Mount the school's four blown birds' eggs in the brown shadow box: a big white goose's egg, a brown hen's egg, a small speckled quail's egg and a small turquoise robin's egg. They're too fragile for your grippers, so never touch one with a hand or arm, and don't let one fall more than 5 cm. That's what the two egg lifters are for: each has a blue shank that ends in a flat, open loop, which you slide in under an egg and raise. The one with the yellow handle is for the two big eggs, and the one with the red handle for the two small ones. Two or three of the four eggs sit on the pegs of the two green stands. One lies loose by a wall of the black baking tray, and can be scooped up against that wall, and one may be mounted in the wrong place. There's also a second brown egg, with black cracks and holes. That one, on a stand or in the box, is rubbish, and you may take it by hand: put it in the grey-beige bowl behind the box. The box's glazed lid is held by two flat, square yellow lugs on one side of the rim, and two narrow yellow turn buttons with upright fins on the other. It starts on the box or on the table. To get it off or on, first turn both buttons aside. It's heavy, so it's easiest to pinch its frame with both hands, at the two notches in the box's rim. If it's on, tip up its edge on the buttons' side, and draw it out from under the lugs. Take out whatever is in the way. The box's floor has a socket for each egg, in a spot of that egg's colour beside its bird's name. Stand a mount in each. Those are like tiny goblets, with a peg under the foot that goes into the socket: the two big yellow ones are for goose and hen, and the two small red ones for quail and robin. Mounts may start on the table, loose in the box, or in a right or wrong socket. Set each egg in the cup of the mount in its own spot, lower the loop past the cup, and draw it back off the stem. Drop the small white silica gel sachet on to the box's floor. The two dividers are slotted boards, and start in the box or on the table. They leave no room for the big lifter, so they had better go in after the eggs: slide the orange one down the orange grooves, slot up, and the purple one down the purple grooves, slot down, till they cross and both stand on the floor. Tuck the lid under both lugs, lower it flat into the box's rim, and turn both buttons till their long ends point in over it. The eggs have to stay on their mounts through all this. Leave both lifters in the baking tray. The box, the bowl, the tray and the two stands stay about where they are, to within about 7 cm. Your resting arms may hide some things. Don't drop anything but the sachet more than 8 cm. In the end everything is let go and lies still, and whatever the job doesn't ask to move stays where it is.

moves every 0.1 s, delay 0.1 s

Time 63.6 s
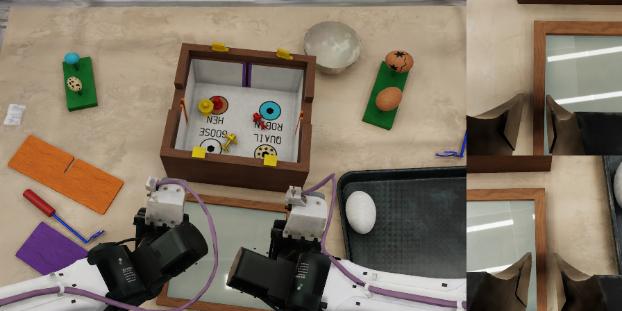C567 R525707293508576564599500487030 L470709299505576564599504487030

R497502495496499501500 L508499499499500496500
R497502495496499502500 L507499499499500496500
R498502496497499501500 L507498500499500496500
R499502497 L506499500499500496500
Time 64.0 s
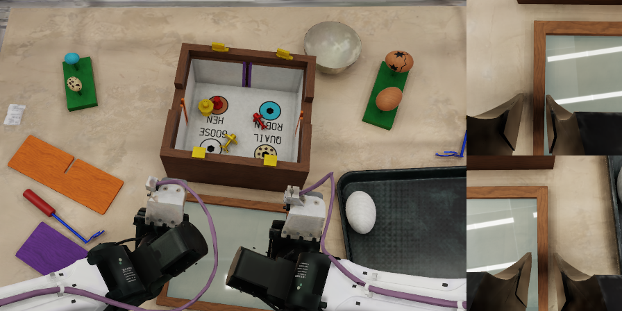C567 R524707293507577563599501488030 L470709299505576564599504487030

R500501498 L507499500499500496500
L507499499499501496500
L507499500499501496500
L506498500500500497500
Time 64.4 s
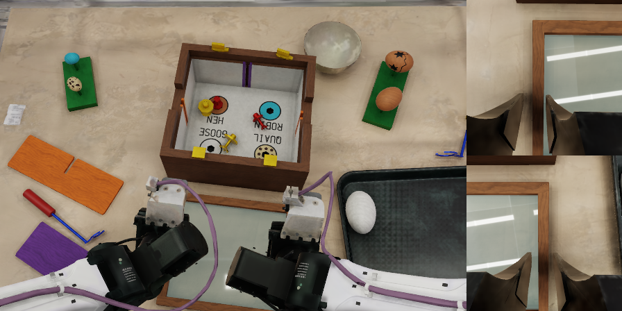C567 R524707292506578562599501489030 L470709299506577564599504487030

L505498500
L503498501
L502498502
L501498502
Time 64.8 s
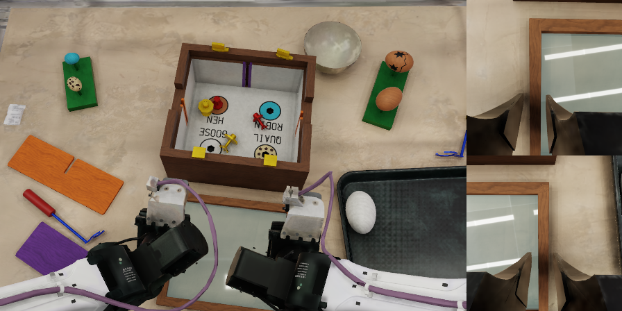C567 R524707292506578562599501489030 L471709298507577563599502486030

L501498502
L500498502
L500499502
L499499502
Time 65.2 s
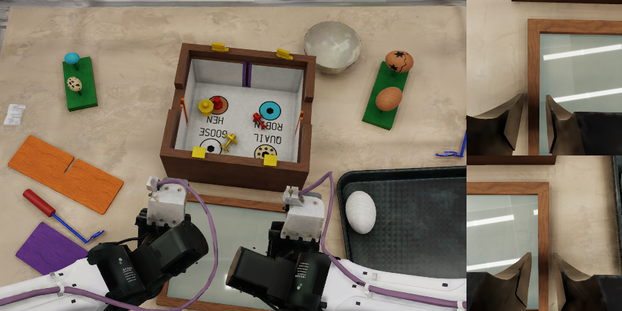C567 R524707292506578562599501489030 L472709299508577563599501487030

L499499502
L498499502
L498499502
L498499501
hold
R501491500 L499491501
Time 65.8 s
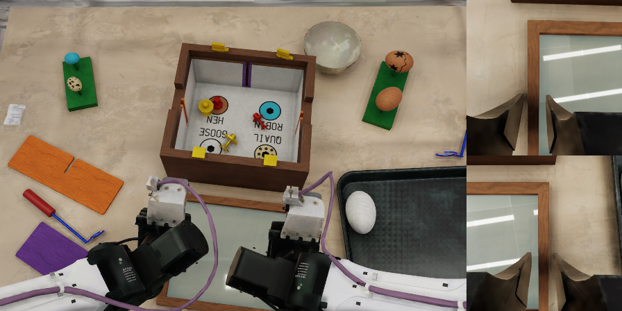C567 R524707292506578562599501489030 L472708299508577563599501487030

R501481500 L499482501
R502468502 L498470501
R502458505499500500500 L494462501
R509459514494497496500 L485468503
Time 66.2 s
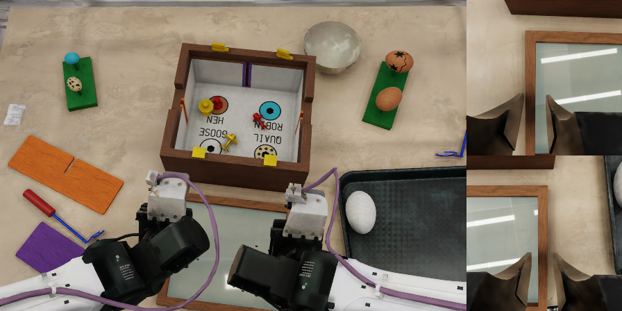C567 R524702292505578562599502489030 L474702300510575565599498487030

R519465520489494491500 L476477504499501504500
R522476518486491489500 L473490503498502506500
R522480516483486489528 L474494502497505506500
R520480515481483491528 L478494503497507505500
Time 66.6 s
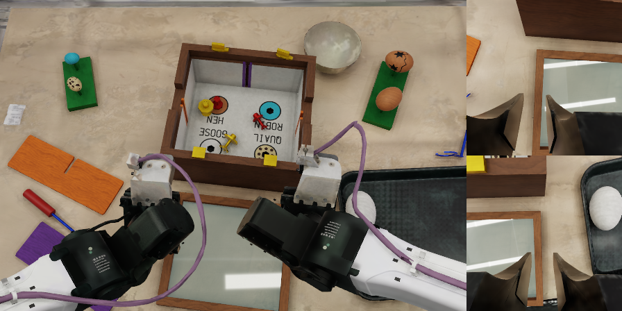C567 R529690301509581558599498487033 L470692304509572569599497491030

R516479516482482493520 L480495503497507505500
R515477520482481495500 L482494503497508504500
R515480519481479495500 L483493503497508503500
R514484517481479496500 L484493504497508503500
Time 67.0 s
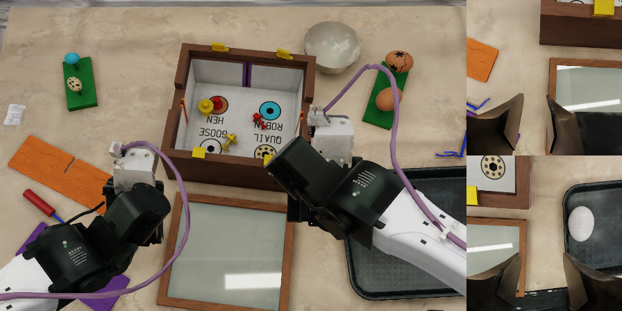C567 R536682309509587548600491497057 L463689308508572569599499490030

R516485519481478498500 L485490505498508502500
R516485519481476500500 L486488506499509501500
R513486519482477501500 L488489506499509501500
R513487522484476504500 L487488506499509501500
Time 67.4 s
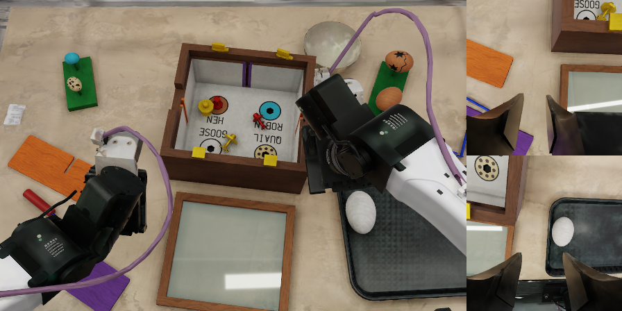C567 R543675317506593536599489512057 L457685311508571570599500489030

R513488523484475505500 L488487507499510501500
R511490521486476507500 L489488506499510501500
R513491524488476509500 L489487507500510500500
R513493524489475511500 L490487507500510500500
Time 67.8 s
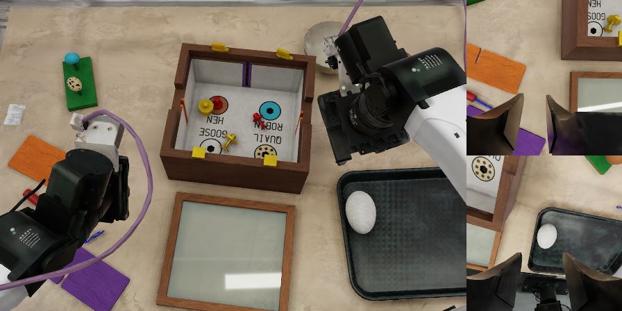C567 R550670327498597526596494529057 L451681315508570571599501488030

R510494522490476511500 L492488506500510500500
R511496526492476513500 L491487508500510500500
R511498527494474514500 L491486508500511499500
R507500522495477514500 L493488507500510499500
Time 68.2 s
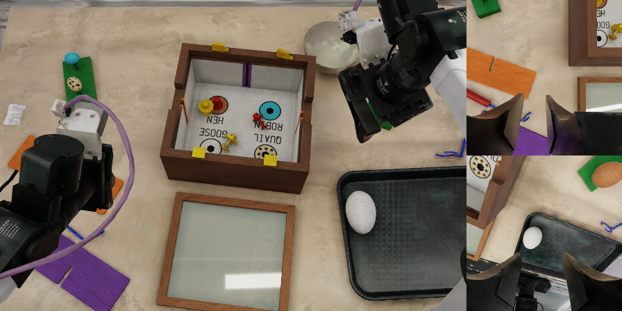C567 R557667336488598518590503544057 L445677319509568573599502486030

R507502524497478515500 L492486509500510499500
R507504524499478516500 L491486510500511499500
R509505531502476518500 L487484513500511499500
R511509535505475520500 L486484514501511499500
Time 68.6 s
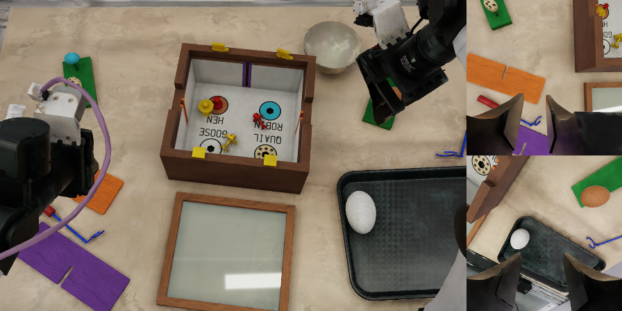C567 R564666345477596514580511559057 L439671324510566574599502485030

R506509527504479518500 L494489509500512499500
R505511527507480518500 L498492507499512499500
R503511528509479519500 L499493506499512498500
R499508525509482517500 L501495504499510498500
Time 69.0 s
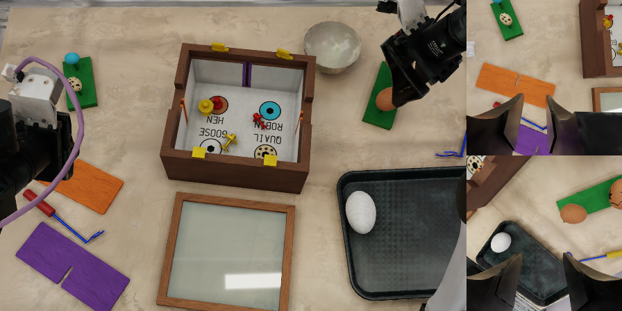C567 R572669354464592515569515571057 L433667328512565575598502482030

R503512530512483518500 L504497502499509498500
R506516530513483518500 L509500499499509498500
R501512527512485517500 L510501498498508498500
R504514532516485517500 L509502498498507498500
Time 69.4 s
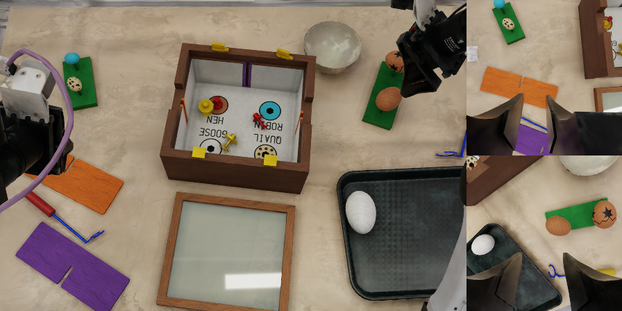C567 R577672362453586517557515581057 L431665329514564575598502480030

R504516534519485517500 L508502498498506498500
R500512530517487515500 L508502498499506498500
R502514535520487515500 L507501499499505498500
R504516537522488514500 L505501499500504499500
